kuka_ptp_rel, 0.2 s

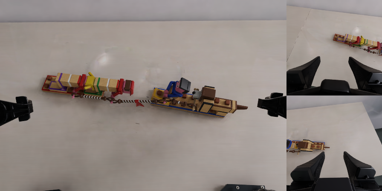R joints -17 52 -39 -2 48 1, 230 -347 204, 56 -11 -82, -17 -99 1, 57. L joints 8 54 -38 -3 46 4, 232 335 207, 57 7 -82, 12 -99 0, 88. Camera -4 8 698, 47 -1 -88, -2 -100 0

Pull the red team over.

END
